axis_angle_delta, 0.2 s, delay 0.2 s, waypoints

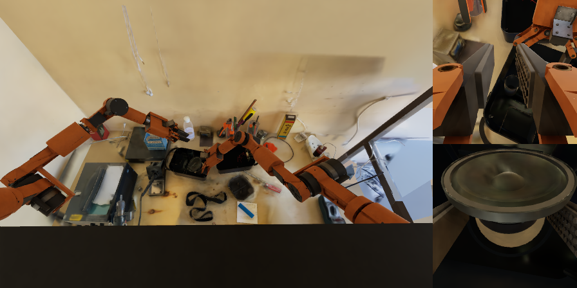R 498 93 23, 4 55 -83, 100 -6 0, 66. L 563 143 188, 13 -66 -74, -98 -19 0, 20. Base. Camera 62 4 886, 55 0 -83, -1 -100 0

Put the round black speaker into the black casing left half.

right position: 0.0 0.0 0.0; rotation: -0.75 0.65 -0.15 0.3; gripper: 7.3
left position: 0.0 0.0 -0.1; rotation: -0.19 -0.94 -0.27 0.4; gripper: 2.2
base: -0.1 0.0 0.0
